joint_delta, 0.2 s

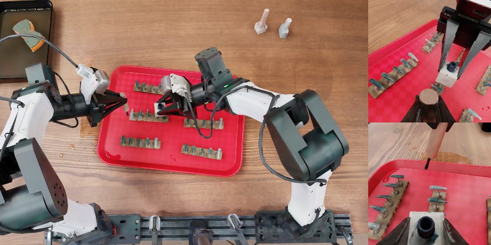R joints 30 117 64 3 -58 -39, 310 86 83, -12 91 -41, 99 8 -10, 28. L joints 17 96 56 -46 63 66, 316 189 134, 28 -85 -44, -84 -44 31, 13. Camera 20 34 891, 29 -1 -96, -3 -100 0

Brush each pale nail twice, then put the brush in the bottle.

R500500500500500500472 L519518486520490498487
